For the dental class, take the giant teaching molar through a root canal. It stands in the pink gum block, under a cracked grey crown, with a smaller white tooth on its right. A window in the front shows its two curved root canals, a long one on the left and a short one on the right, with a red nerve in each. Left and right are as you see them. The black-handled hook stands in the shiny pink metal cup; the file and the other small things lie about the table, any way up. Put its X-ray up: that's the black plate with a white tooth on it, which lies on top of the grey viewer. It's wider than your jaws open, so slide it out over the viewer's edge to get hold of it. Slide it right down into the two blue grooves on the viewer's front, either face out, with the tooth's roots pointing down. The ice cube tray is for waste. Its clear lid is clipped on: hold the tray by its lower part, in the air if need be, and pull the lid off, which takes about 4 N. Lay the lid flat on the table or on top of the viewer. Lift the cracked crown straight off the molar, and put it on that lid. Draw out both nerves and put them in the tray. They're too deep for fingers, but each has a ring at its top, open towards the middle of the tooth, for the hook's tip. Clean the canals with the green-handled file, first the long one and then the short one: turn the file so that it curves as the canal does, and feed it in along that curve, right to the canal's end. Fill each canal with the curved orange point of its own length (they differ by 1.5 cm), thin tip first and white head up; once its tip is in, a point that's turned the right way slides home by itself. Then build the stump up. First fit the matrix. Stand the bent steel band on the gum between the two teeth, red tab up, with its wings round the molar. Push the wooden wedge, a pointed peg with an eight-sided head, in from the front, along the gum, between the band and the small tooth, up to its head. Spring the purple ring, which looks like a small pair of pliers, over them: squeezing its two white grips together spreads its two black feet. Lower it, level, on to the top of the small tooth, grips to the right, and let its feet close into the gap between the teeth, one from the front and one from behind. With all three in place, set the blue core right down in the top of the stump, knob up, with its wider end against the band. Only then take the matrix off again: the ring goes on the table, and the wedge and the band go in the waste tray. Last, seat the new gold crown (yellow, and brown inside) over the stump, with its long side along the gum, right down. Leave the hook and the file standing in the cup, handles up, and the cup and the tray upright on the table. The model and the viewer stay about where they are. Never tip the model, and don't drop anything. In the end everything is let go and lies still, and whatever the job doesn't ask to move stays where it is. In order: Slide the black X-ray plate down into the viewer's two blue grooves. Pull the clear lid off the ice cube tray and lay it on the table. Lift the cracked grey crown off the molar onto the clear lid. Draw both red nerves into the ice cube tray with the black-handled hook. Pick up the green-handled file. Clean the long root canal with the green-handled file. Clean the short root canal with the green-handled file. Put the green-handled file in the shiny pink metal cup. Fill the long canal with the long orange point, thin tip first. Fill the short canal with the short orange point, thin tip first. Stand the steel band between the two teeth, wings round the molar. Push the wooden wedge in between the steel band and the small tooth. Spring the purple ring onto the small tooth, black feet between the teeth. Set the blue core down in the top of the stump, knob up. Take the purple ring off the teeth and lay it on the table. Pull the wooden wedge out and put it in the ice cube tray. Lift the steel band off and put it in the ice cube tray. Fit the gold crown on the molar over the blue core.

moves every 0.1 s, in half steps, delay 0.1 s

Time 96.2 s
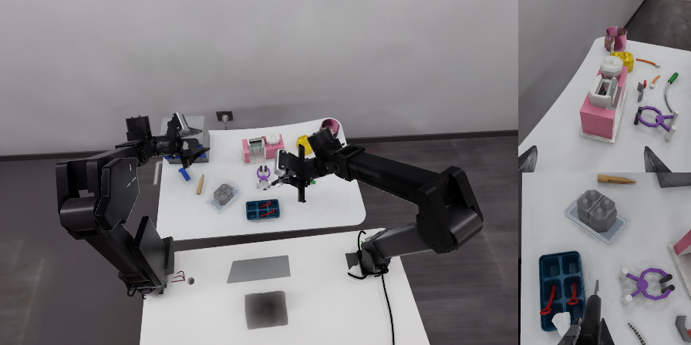C562 R514695349432572515517496598011 L455683374583536541544501410067

R567498591507584509490
R573498596509588511490
R574494600509590511490
R574486604511592511490
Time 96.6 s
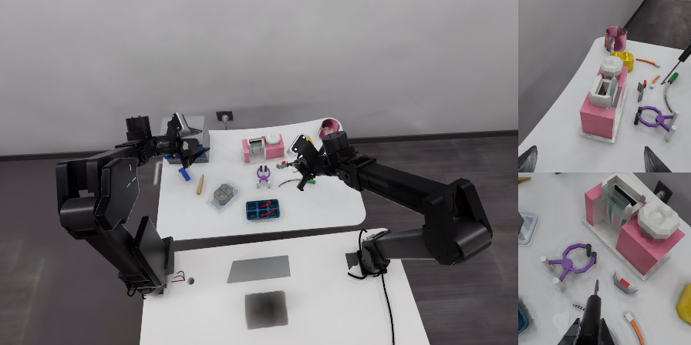C562 R528695365448568551565493576011 L455683374583536541544501410067

R580486603511592511490
R587490599509592509490
R591486598509592509490
R593486596509592507490
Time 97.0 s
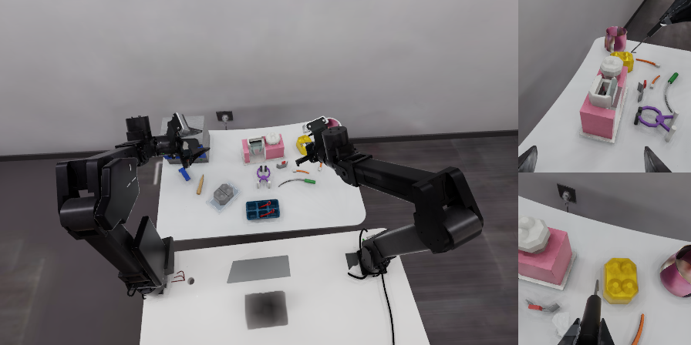C562 R542694382482564575596493529011 L455683374583536541544501410067

R588488589509588507490
R581490578510582505490
R560502558508570505490
R546512541508560505490
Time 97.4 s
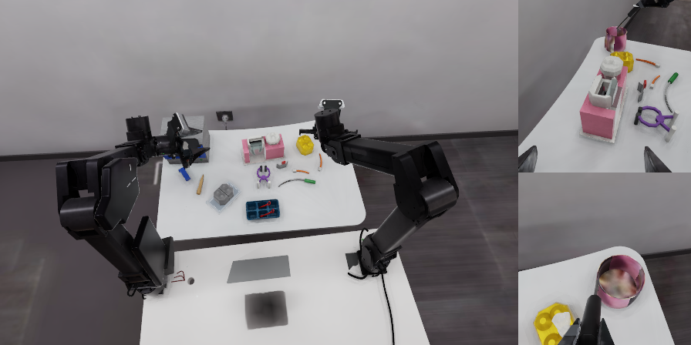C562 R554693397520560577598496479011 L455683374583536541544501410067

R526518523506540503490
R513516511504526500490
R508508505504514500490
R508502501502508498490
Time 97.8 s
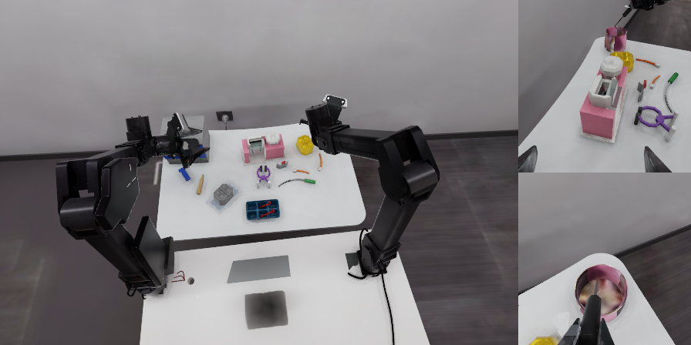C562 R556697400532560574592498462011 L455683374583536541544501410067

R508498501
R508498501
R508498501
R508498501
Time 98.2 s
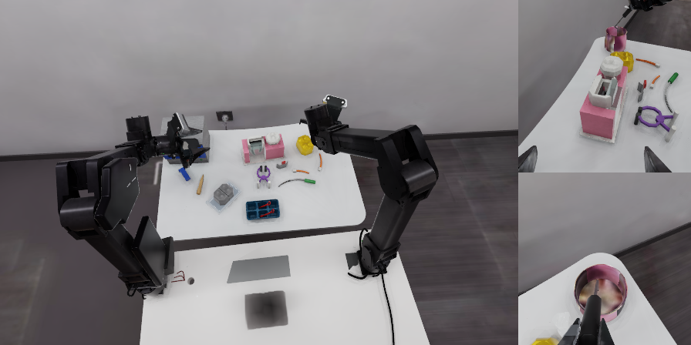C562 R557696400533559574592498461011 L455683374583536541544501410067

R506498501
hold
hold
hold
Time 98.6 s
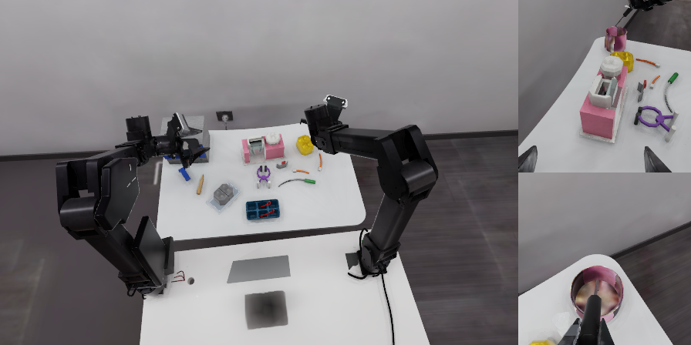C562 R557696400534559573592497460011 L455683374583536541544501410067

hold
R502512504504502500490
R503526506506502501490
R503544508
R503550510
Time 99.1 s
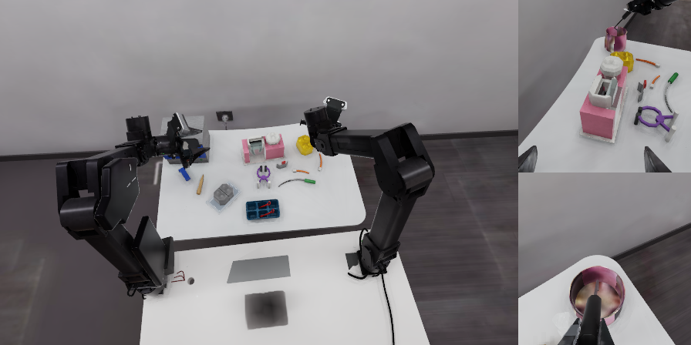C562 R558701401535557574591498459011 L455683374583536541544501410067

R503552512
R505550513
R503540510
R499530508
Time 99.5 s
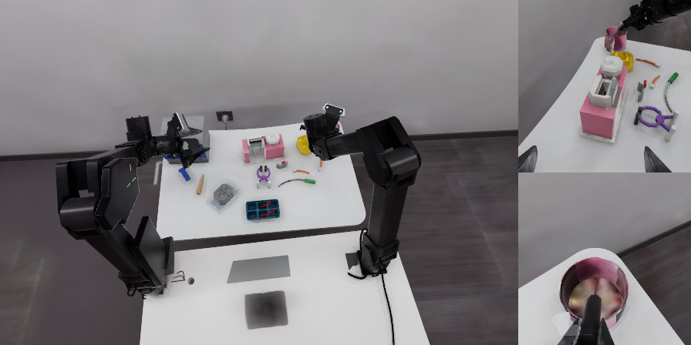C562 R559710403536557574591498458011 L455683374583536541544501410067

R498520504
R498518502498496502490
R496510500
R496506500
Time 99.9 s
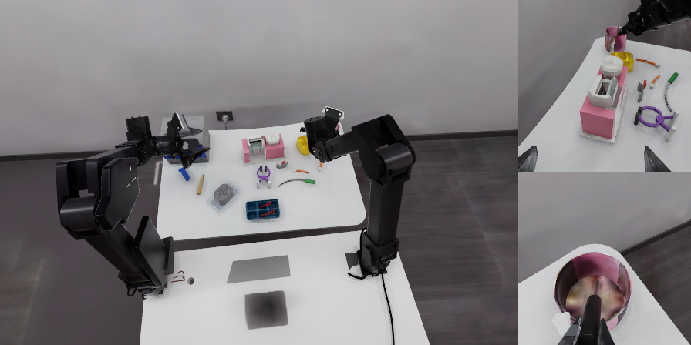C562 R560713404535557574591499458012 L455683374583536541544501410067

R496504500
R496504500
R496504500
R496504500
hold
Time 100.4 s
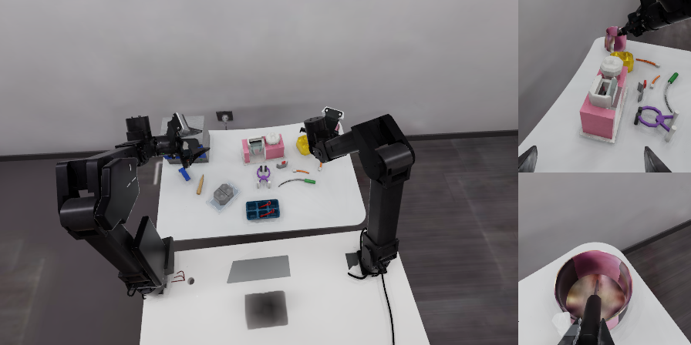C562 R559714404535557574591499459012 L455683374583536541544501410067

hold
hold
hold
R500500498498500500514
R500500498498500500512
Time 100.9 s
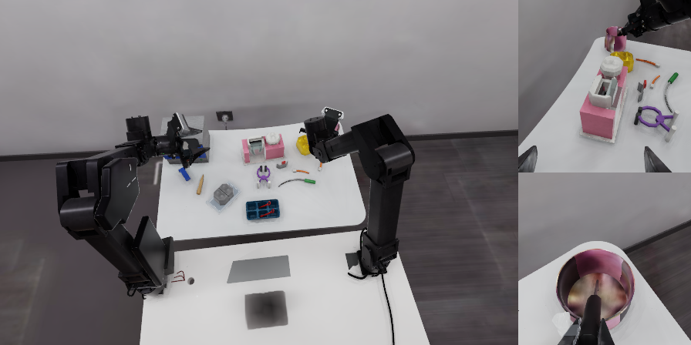C562 R559714404534557574591499459013 L455683374583536541544501410067

R500500498498500500509
hold
hold
hold
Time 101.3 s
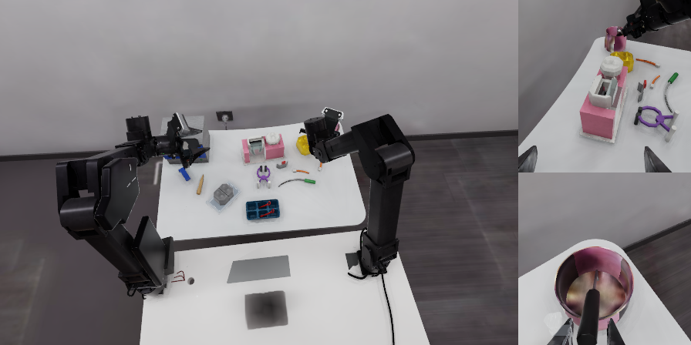C562 R559714403534558574591498459022 L455683374583536541544501410067

R500498500
R498498498
R495492485500502498500
R494488475
R487472465500504500500
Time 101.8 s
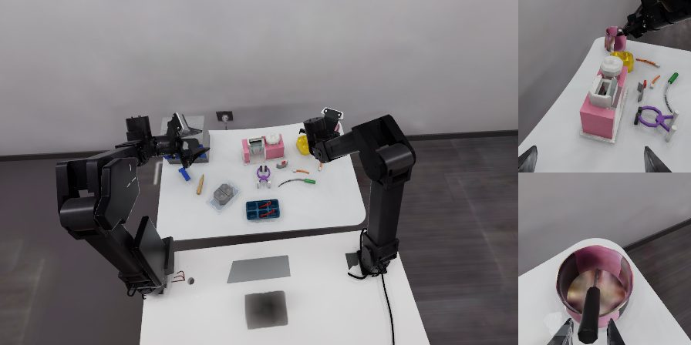C562 R558713401534558574591498460022 L455683374583536541544501410067

R482456458
R482462462495510514511
R487478465490516523511
R494496461480530538507
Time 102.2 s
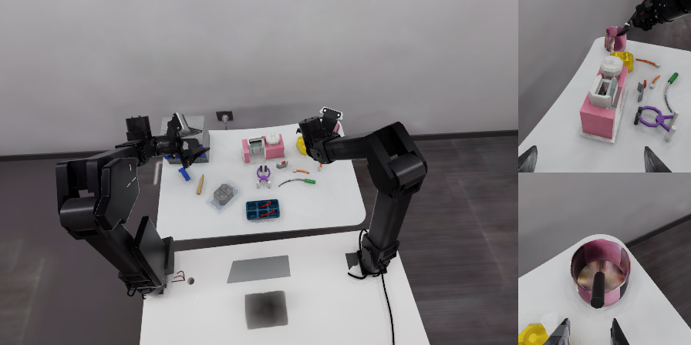C562 R555706396534560572590502456029 L455683374583536541544501410067

R493506453475540550500
R494520441470548557500
R497532433468552559500
R497540429468554561500
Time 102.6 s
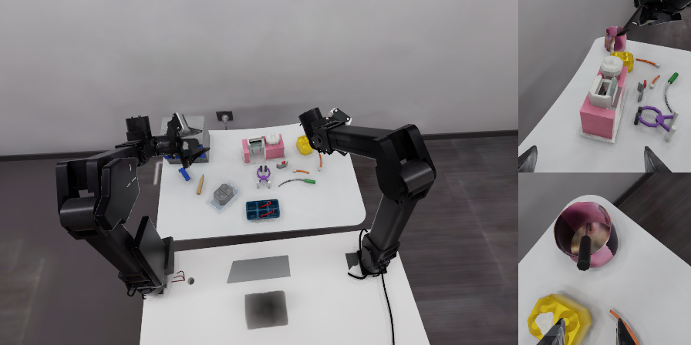C562 R552707386526582551569521431033 L455683374583536541544501410067

R495544427470554563500
R493540433472554563500
R488538438472552563500
R486534442473552564500
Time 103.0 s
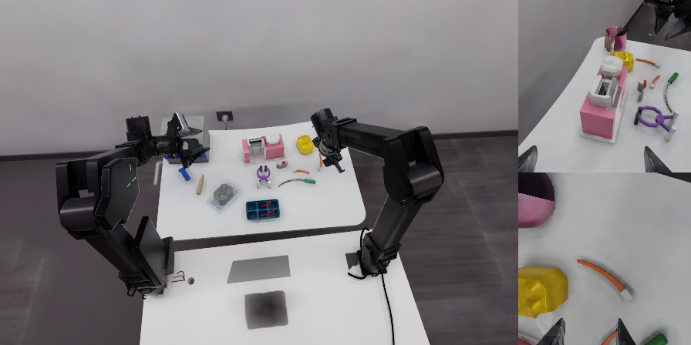C562 R550713375503595530531527409033 L455683374583536541544501410067

R486530444473552564500
R485526446474550562500
R485522450474546562500
R486518456477538552500
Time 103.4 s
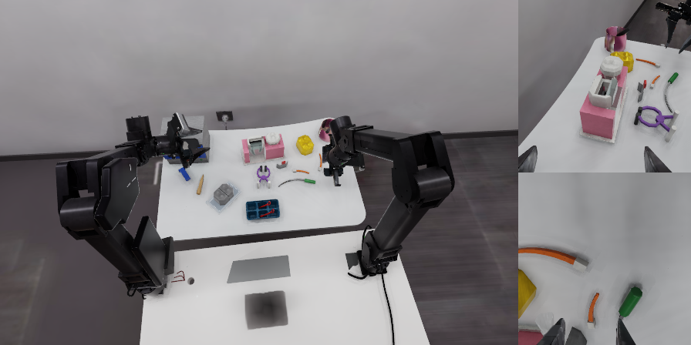C562 R549717365474595517491515402033 L455683374583536541544501410067

R488514463479532544500
R491510473487520527500
R496508478490512517500
R497504488495506508500
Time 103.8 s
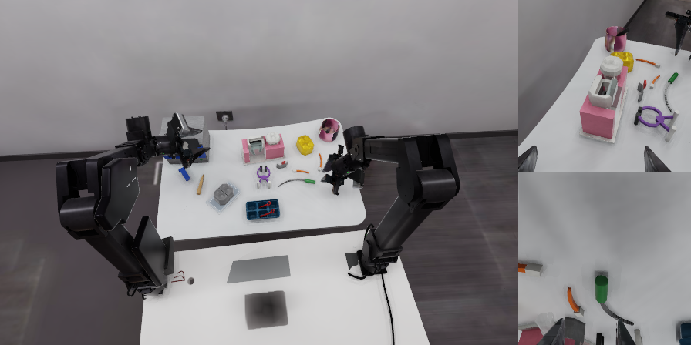C562 R547719360459590514474503403033 L455683374583536541544501410067

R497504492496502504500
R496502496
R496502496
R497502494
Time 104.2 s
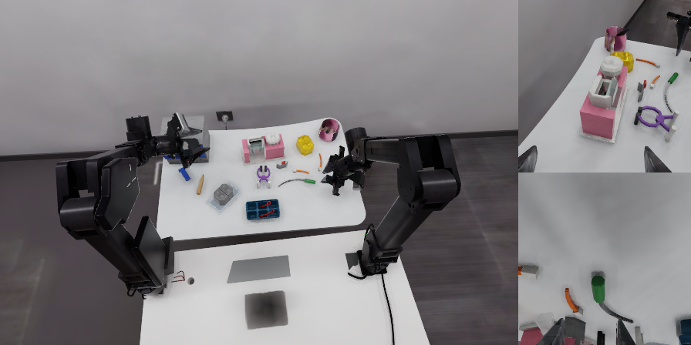C562 R548719360458590514473503404033 L455683374583536541544501410067

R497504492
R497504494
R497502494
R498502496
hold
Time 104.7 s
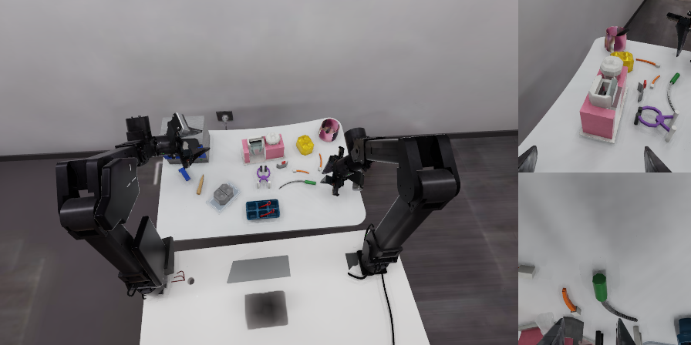C562 R547719359457589513473502404033 L455683374583536541544501410067

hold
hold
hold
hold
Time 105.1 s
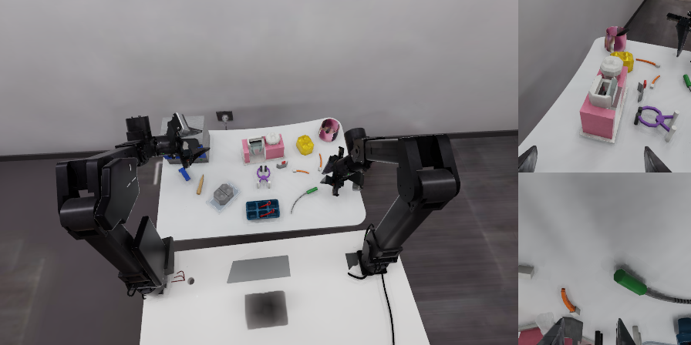C562 R547719359457589513473501404033 L455683374583536541544501410067

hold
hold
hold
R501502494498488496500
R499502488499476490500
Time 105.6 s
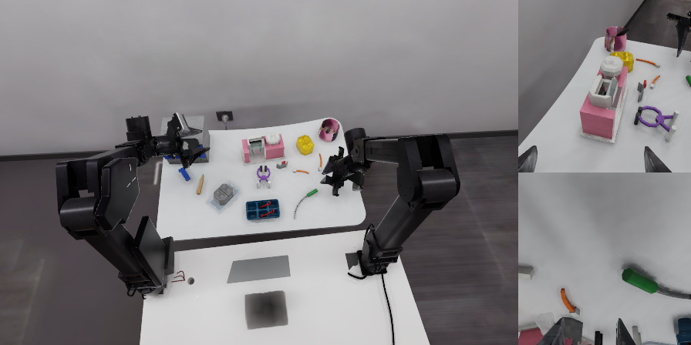C562 R547719359457590512474501403033 L455683374583536541544501410067

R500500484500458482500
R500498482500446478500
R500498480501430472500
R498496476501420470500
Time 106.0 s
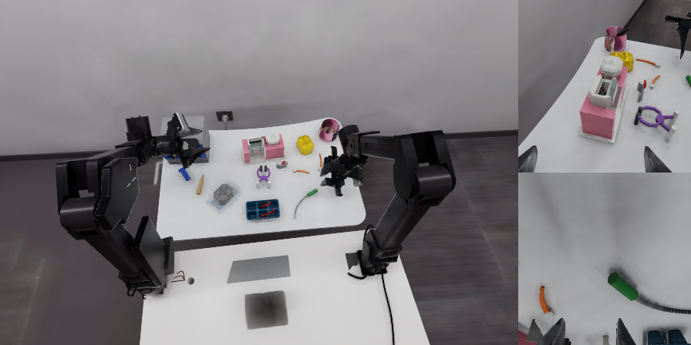C562 R546719355466594499506501400033 L455683374583536541544501410067

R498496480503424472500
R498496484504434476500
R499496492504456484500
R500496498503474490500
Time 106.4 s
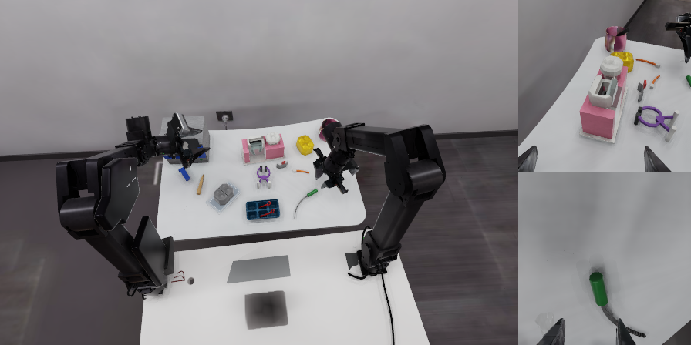C562 R545718352480598490545500411033 L455683374583536541544501410067

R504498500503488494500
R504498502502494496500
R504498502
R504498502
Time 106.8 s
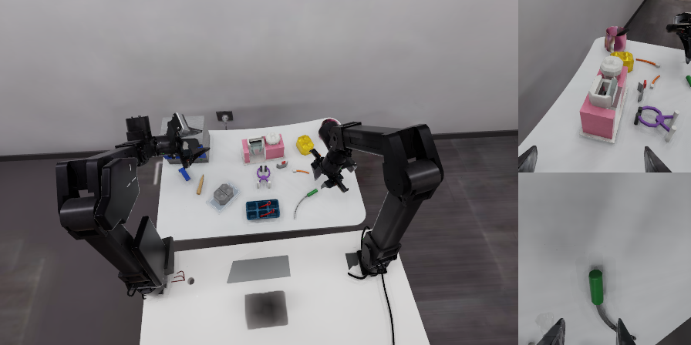C562 R545718351482598490549500413033 L455683374583536541544501410067

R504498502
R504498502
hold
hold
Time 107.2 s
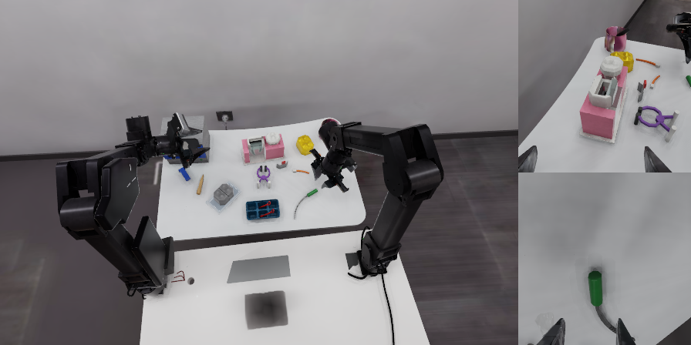C562 R545718352483598490550500413033 L455683374583536541544501410067

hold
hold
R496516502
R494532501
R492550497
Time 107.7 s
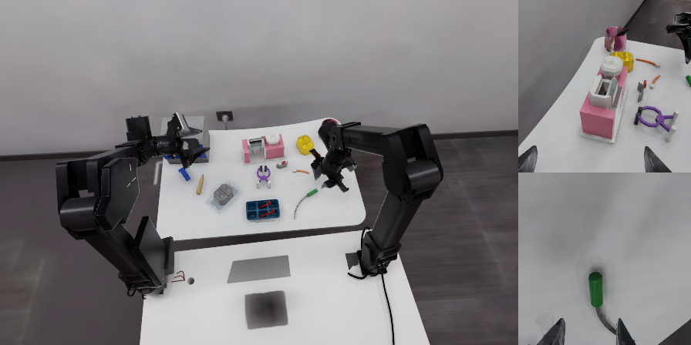C562 R545720351483598490550500414033 L455683374583536541544501410067

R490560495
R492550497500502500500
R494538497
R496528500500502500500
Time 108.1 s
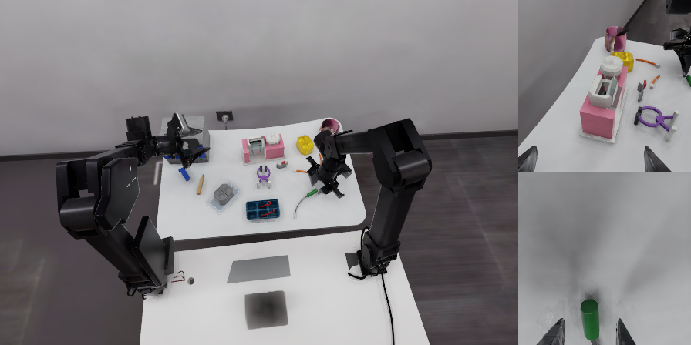C562 R543729350483598489551499414033 L455683374583536541544501410067

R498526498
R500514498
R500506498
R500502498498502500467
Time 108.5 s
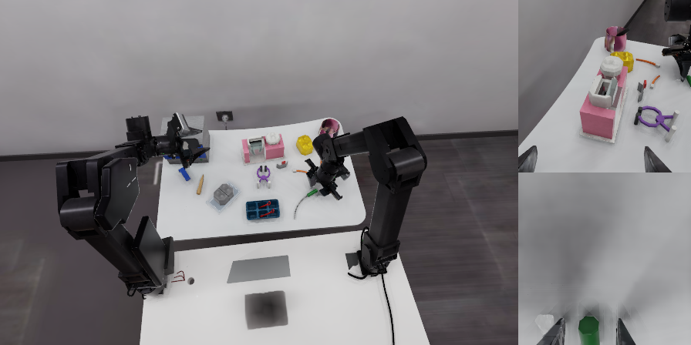C562 R543732350483598489551499414033 L455683374583536541544501410067

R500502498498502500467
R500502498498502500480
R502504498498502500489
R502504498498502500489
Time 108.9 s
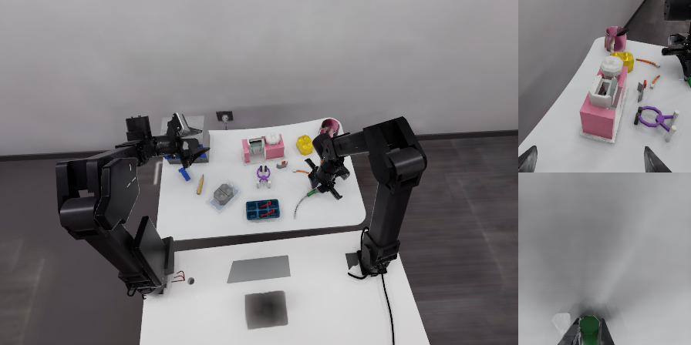C562 R543732350483598489551499414011 L455683374583536541544501410067

R500502498498502500489
hold
hold
hold
hold
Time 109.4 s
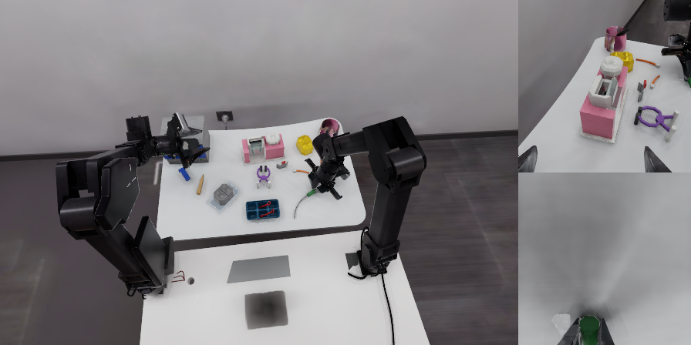C562 R543732350483598489550499413011 L455683374583536541544501410067

hold
R502484496
R503466494498500500490
R502448496
R500442502500498500490
R500442504508496499490
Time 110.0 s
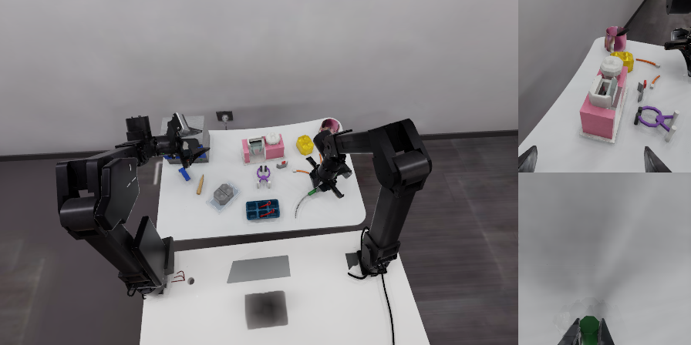C562 R543725350484598487550497413011 L455683374583536541544501410067

R499444506516492500490
R489434527532488503490
R481426546544484504490
R467410573556482508490
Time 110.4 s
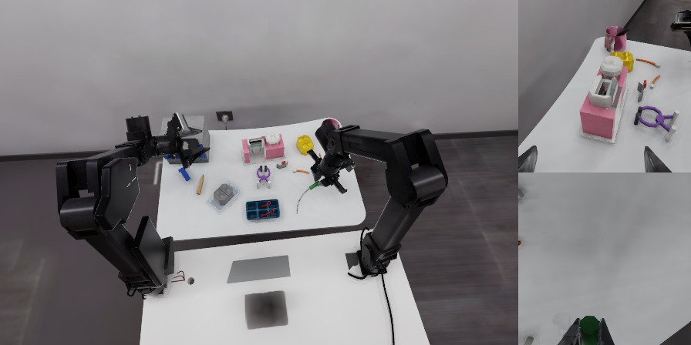C562 R542713353483598502555511417011 L455683374583536541544501410067

R457400590563482508490
R448396597567484509490
R442396599567484509490
R436402598571486509490
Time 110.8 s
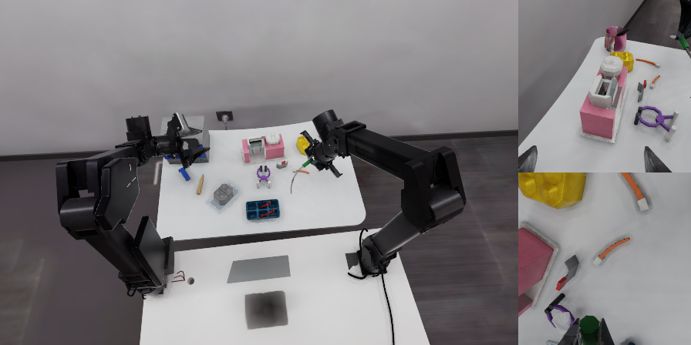C562 R534698369476590536561543433011 L455683374583536541544501410067

R434404600575486510490
R428410593581490514490
R427412587587492519490
R431428571584494523490
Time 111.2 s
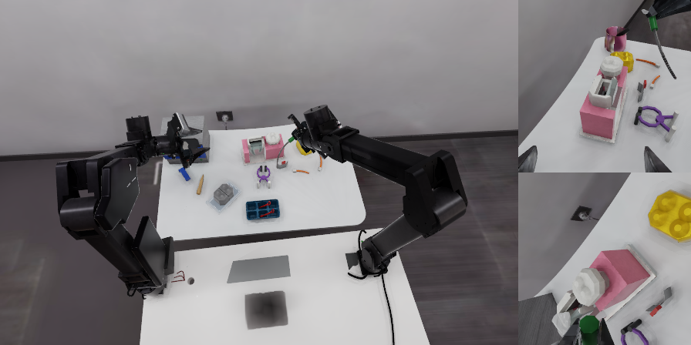C562 R521687384467564569561571464011 L455683374583536541544501410067

R438436560582496524490
R450450541572500523490
R459456530564502525490
R472466519546502521490
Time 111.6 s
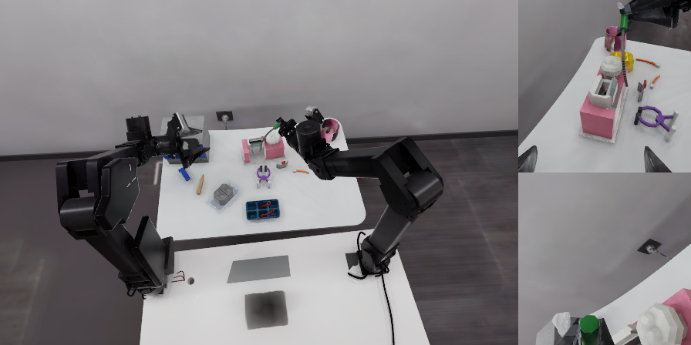C562 R511686393460528587552585496011 L455683374583536541544501410067

R483472512532500517490
R495470512523502510490
R499468508515502508490
R499466506512502505490
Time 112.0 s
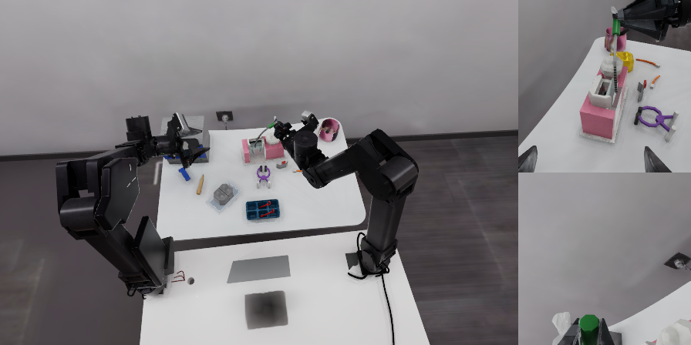C562 R509687394458518589548588505011 L455683374583536541544501410067

R501468506512502505490
R501468506512502505490
R499468506512502505490
R500478504508502503490
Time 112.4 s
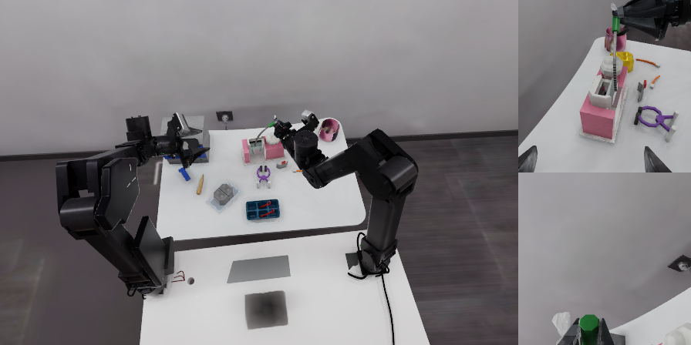C562 R509684395459514590546588507011 L455683374583536541544501410067

R500488500
R498494498
R498498498
R498500500
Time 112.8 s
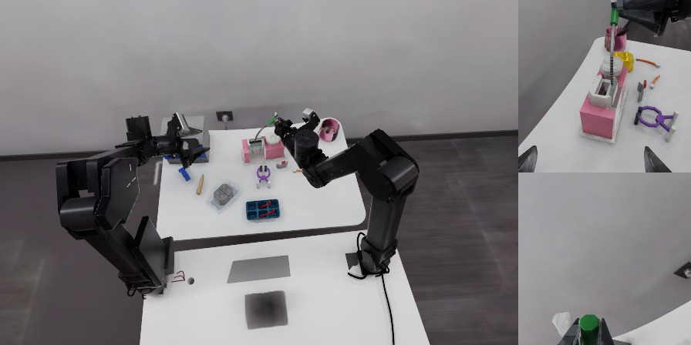C562 R509683395459513590546588508011 L455683374583536541544501410067

hold
R500496500506508503490
R502492500514516503490
R502498500514516503490
R502506500510514503490
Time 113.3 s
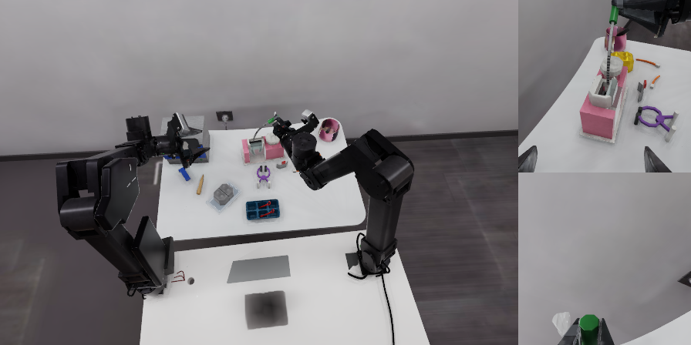C562 R509681395465506593545589511011 L455683374583536541544501410067

R500506500504508502490
hold
hold
hold
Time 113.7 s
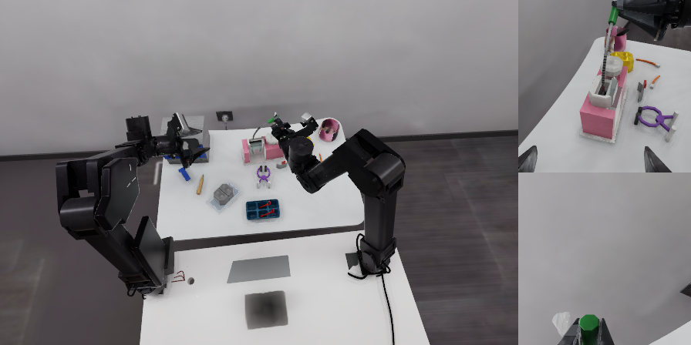C562 R508682395468504595545589511011 L455683374583536541544501410067

hold
R500512500502500500490
R498520500
R498526500
R496528500
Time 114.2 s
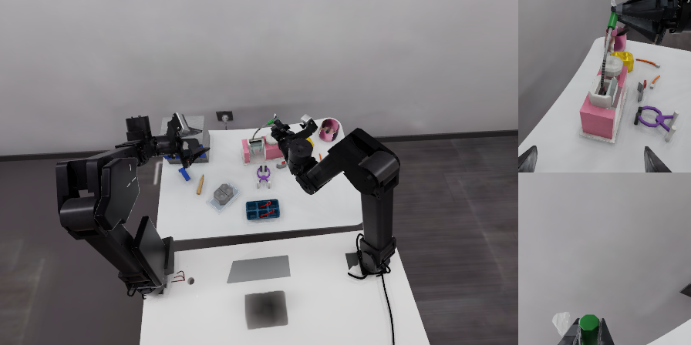C562 R508685395468503595545589512011 L455683374583536541544501410067

R496530500
R496530500
R496528500
R498528500500500500490
